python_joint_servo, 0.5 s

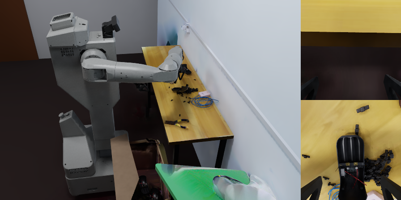R joints -89 -14 98 83 6 -23 92, 578 79 96, 1 -20 -98, 70 70 -13, 80. L joints -38 4 4 -136 6 47 -1, 366 252 -55, 78 1 -62, 2 -100 0, 89. Camera 133 -1592 1090, 12 82 -56, 99 -14 0
right.servo_j([-1.558, -0.252, 1.711, 1.455, 0.108, -0.407, 1.611])
right.gripper.move(0.080)
left.servo_j([-0.665, 0.072, 0.075, -2.372, 0.113, 0.814, -0.019])
left.gripper.move(0.089)

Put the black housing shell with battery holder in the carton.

right.servo_j([-1.529, -0.252, 1.737, 1.447, 0.121, -0.360, 1.585])
right.gripper.move(0.075)
